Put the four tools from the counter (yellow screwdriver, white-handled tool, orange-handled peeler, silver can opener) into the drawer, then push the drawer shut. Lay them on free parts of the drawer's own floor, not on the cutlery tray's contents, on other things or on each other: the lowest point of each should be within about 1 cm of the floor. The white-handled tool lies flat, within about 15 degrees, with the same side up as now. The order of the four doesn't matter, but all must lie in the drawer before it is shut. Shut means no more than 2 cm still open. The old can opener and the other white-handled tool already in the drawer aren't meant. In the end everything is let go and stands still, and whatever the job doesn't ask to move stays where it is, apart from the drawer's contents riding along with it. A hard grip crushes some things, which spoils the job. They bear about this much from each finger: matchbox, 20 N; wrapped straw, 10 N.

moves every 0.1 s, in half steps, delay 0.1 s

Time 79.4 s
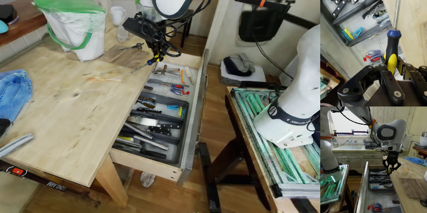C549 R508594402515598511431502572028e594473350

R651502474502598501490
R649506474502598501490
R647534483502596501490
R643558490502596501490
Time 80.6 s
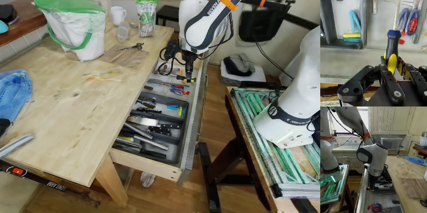C549 R545626405518598495519502598028e592475355

R495536512e458522499
R495520505e479512498
R496510501
R499508498
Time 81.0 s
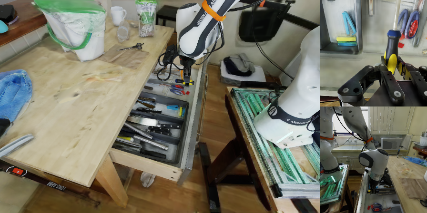C549 R544632407519598495519501598028e585479355

R501506498
R501508498
R503508497
R505506496
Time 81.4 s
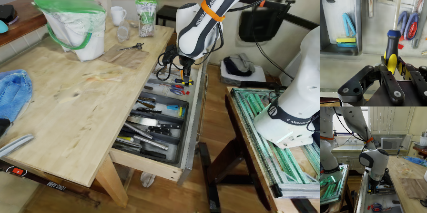C549 R544632408518598496518501598028e584479355

R507506494
R505502495
R503500495
R501498496
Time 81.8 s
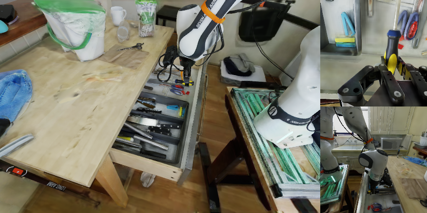C549 R544633408518598497518500598028e584479355

R499498496
R499498496
R497496497
R497496497
R499496496
R499496498
R499498498
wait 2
